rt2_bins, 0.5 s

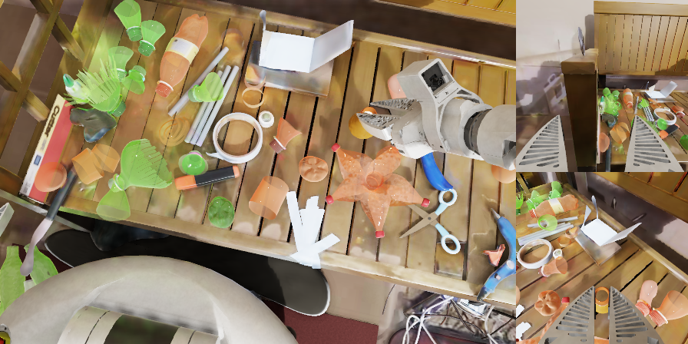R 652 -273 78, 37 44 -82, 77 -64 0, 23. L 341 264 206, 94 1 -35, 1 -100 0, 119. Camera 293 -155 809, 28 6 -96, 22 -98 0

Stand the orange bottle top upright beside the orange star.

0 128 128 119 128 128 128 214 128 128 128 128 128 128 3
